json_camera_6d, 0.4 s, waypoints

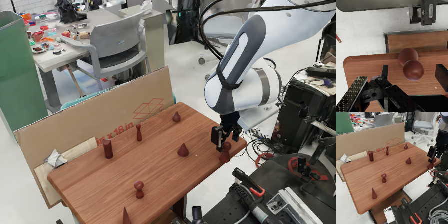R 191 104 941, 1 80 60, -77 38 -50, 71. Camera 713, 0 -80 -60
{"arm": {"position": [0.191, 0.104, 0.941], "rotation": [0.634, 0.455, -0.625, -0.773, 0.384, -0.504], "gripper": 0.071}}

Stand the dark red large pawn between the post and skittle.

{"arm": {"position": [0.189, 0.108, 0.944], "rotation": [0.638, 0.456, -0.620, -0.770, 0.385, -0.509], "gripper": 0.071}}
